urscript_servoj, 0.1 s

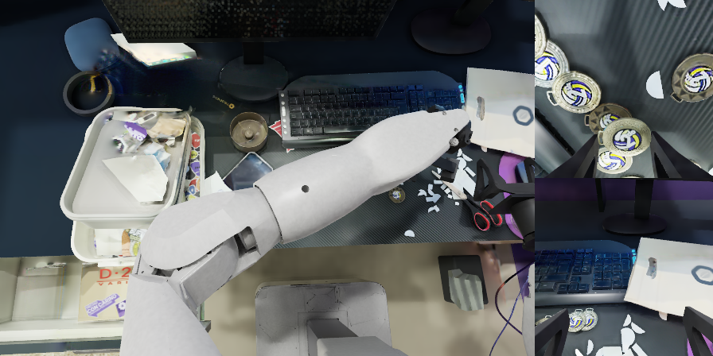R joints 30 -3 -3 127 -3 -26 1, 451 -250 135, 94 -1 -33, -1 -100 0, 89. L joints 48 20 -78 -89 -36 41 84, 488 -73 27, 1 1 -100, -91 42 -1, 40. Camera 302 230 714, 23 -4 -97, -4 -100 3
servoj([0.5221, -0.0438, -0.0578, 2.2135, -0.0604, -0.4556, 0.0180]) # right
rq_move(2) # right
servoj([0.8388, 0.3561, -1.3604, -1.5509, -0.6362, 0.7187, 1.4661]) # left
rq_move(141) # left

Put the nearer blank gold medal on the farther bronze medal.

servoj([0.5254, -0.0436, -0.0576, 2.2109, -0.0602, -0.4496, 0.0182]) # right
servoj([0.8434, 0.3574, -1.3531, -1.5547, -0.6253, 0.7123, 1.4732]) # left
rq_move(153) # left
